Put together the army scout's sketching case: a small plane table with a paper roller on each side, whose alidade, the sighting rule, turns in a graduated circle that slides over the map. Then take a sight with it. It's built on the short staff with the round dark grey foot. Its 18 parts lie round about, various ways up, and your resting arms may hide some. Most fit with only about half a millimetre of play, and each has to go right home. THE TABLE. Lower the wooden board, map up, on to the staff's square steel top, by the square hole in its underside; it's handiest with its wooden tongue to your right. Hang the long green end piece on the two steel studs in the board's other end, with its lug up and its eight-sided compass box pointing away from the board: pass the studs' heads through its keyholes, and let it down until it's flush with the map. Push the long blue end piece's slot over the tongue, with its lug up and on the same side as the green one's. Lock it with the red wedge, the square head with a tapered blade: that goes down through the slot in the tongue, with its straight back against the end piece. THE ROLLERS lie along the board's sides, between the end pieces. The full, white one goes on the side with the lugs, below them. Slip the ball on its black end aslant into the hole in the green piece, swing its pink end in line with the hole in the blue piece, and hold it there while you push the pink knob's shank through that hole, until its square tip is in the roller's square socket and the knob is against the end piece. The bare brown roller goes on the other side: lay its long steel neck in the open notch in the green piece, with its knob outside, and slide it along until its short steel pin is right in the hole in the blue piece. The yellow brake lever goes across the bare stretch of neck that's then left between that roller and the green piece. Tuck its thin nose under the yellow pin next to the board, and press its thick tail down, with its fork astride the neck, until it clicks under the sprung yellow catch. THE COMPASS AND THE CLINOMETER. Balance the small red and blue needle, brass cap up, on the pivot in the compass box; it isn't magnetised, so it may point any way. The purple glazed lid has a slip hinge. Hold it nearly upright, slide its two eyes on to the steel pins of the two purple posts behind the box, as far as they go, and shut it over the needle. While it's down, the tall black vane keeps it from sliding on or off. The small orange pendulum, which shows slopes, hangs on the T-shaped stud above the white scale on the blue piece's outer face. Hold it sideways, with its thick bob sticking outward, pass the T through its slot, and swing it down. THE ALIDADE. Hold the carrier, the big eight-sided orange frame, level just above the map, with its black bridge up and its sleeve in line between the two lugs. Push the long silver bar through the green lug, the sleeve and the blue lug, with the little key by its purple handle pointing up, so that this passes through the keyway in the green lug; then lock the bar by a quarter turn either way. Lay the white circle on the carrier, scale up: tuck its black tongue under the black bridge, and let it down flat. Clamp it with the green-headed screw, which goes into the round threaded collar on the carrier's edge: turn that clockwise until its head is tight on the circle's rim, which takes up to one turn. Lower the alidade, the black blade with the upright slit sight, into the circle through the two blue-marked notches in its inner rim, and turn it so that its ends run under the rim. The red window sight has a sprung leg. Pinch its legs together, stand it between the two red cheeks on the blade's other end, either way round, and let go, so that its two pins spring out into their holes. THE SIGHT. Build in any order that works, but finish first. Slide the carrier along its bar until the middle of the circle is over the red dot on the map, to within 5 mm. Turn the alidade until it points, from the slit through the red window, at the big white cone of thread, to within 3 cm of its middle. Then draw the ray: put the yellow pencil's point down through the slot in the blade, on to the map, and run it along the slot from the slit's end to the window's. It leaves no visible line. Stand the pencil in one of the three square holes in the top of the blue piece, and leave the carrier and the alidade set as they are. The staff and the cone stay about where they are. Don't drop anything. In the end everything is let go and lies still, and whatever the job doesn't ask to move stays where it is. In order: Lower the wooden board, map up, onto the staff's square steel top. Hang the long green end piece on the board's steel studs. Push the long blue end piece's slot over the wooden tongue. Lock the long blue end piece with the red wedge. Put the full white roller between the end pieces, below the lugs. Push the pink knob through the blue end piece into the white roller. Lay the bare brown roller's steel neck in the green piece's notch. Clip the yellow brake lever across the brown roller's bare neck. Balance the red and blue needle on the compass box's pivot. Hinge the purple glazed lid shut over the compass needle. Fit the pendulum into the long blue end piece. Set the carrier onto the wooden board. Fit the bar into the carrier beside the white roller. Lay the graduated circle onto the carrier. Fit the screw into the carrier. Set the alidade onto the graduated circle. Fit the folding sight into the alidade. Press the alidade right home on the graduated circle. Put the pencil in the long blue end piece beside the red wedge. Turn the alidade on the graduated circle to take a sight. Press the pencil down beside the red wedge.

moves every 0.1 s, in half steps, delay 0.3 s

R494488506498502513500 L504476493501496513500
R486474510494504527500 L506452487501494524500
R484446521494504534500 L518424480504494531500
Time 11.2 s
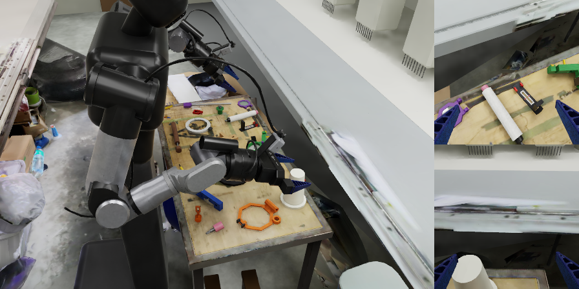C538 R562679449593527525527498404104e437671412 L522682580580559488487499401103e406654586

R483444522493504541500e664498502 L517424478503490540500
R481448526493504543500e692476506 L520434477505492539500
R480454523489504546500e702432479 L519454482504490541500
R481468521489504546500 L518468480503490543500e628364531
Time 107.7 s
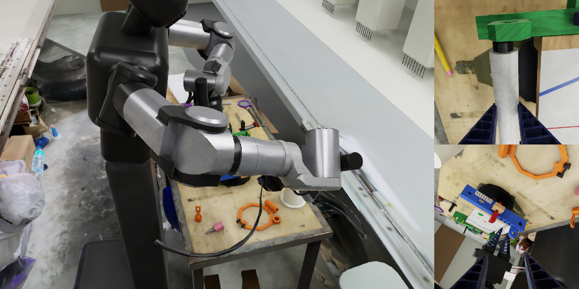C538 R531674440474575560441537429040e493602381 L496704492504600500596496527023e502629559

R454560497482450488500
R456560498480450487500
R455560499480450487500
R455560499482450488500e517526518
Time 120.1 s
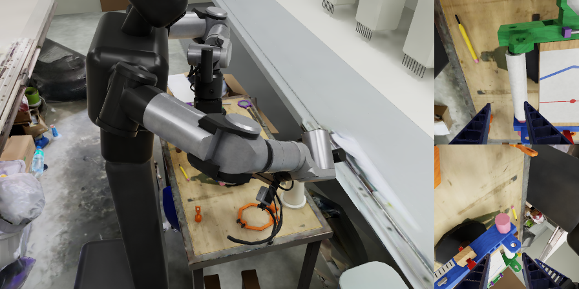C538 R518686456441567545421439487035e506615396 L491687500491597477598513517037e491620583

R536436456513526484500 L458496575456498502500e320458600
R526450467510520488500 L450512584462492499500e327426564
R522462474507516490500 L449520589469486496500
R509480489503508495500 L448532595479484491500
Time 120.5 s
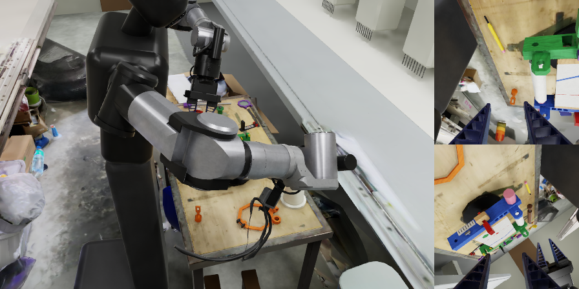C538 R525673447459567561414450497035e496606383 L483682511484585451597522506037e467614606

R502496497 L449540603487480487500e444366480
L447556611499478483500e470384473
L444570623508476481500e480410475
L440590628521480483500e487446484
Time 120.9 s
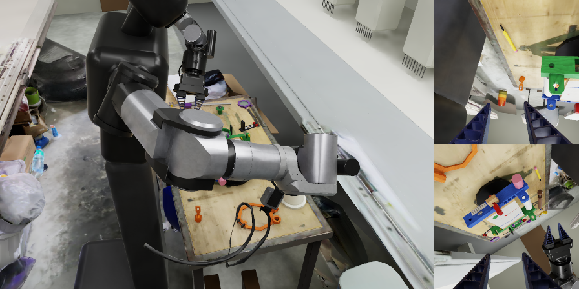C538 R529667443469567567411455503035e490602379 L474684525490573433598520507037e443597613

L439608630530484484500e487478494
L439612615535490490500e489508502
L448600588531494496500
L468566546518500498500
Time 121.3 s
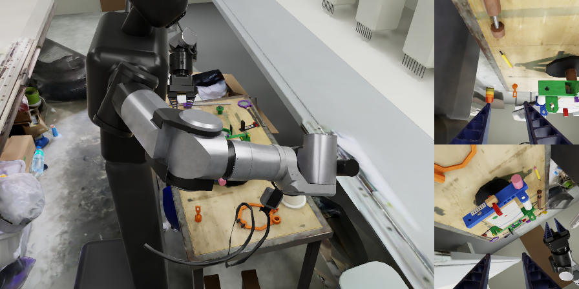C538 R529667443469567567411455503035e490602379 L466696544507576436598506517037e438587611

L479546532514500497500
L489524517508500498500
L494508506
hold
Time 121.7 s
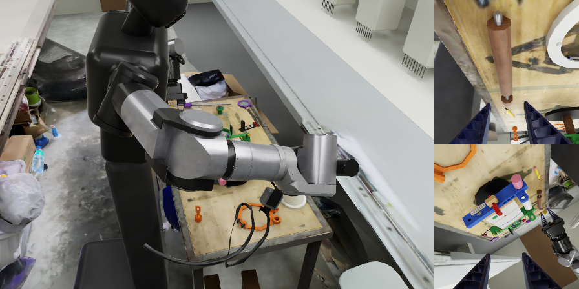C538 R529667443469567567411455503035e490602379 L459711556510586449598500520037e437589611

hold
hold
L500520488
L504538476497500501500
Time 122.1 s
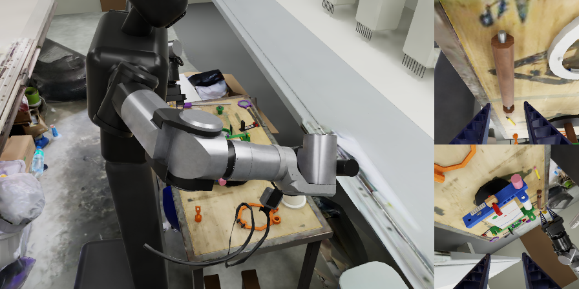C538 R529667443469567567411455503035e490602379 L458713558511587451598499520037e436591612

L506538476
L505532484
L505526489
L504522491
L503512495
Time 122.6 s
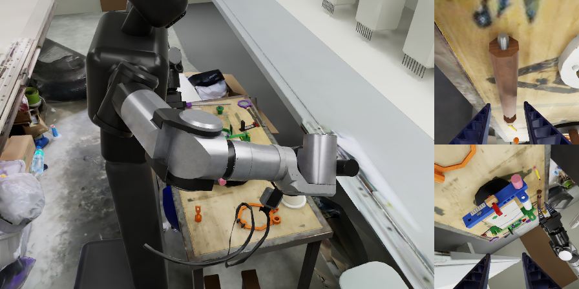C538 R529667443469567567411455503035e490602379 L459719553510586450598500520037e436599613

L501504498
hold
hold
L501502503500500500462
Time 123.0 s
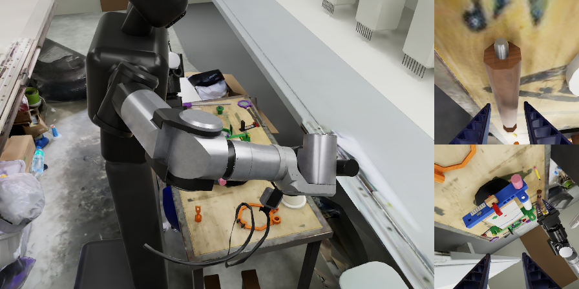C538 R529667443469567567411455503035e490602379 L459723551510586450598500520037e437603614

L501502503500500500462
L499500502500500500478
L498500499500500500480
L498500499500500500480
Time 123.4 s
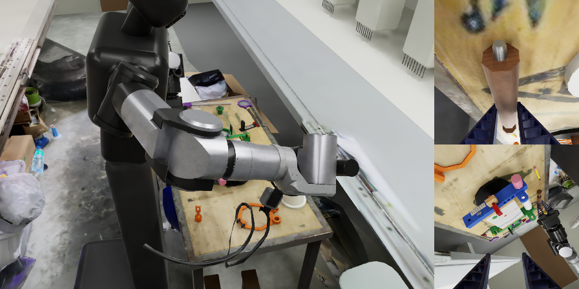C538 R529667443469567567411455503035e490602379 L459723552510586450598500520021e437603614

L500500500500500500480
hold
hold
hold
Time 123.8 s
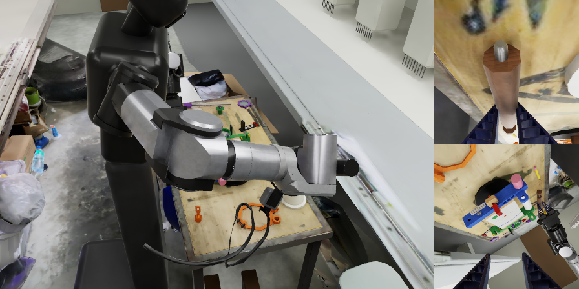C538 R529667443469567567411455503035e490602379 L459723552510586450598500520020e437602614

hold
L500472500
L502446501500502500490
L537452512500518500490
L573470524500532500490
L604486539501538496490
L604492539499538497490
L607494541502536497490
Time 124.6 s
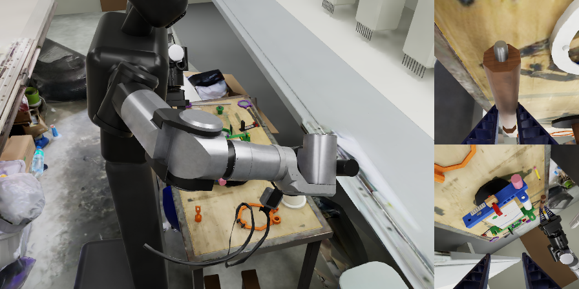C538 R529667443469567567411455503035e490602379 L466714554503586449600501508020e439599613

L607496541502538497490
L605496540499538497490
L607494541499536497490
L605494540501534498490
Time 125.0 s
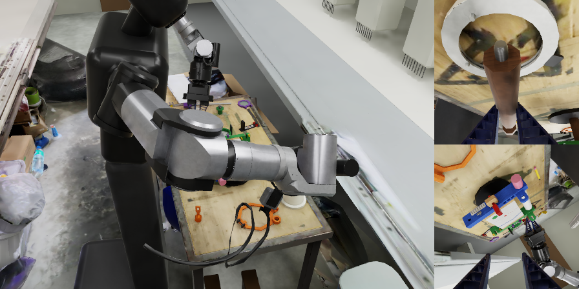C538 R529667443469567567411455503035e490602379 L483713560490586449598501483020e447607613

L605494537501534498490e597568446
L583506530501528498490e585558443
L565514521499518497490
L532526516503508499490
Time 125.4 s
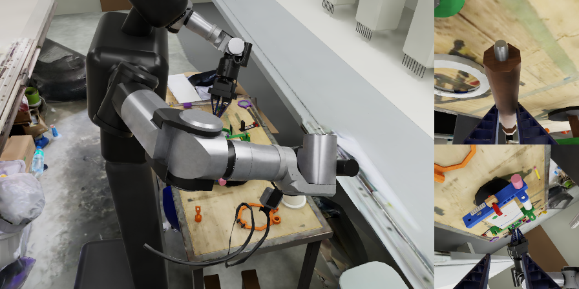C538 R529667443469567567411455503035e490602379 L503712568476585454589501455020e464621607

L510532507
L497522505
L498508503
hold
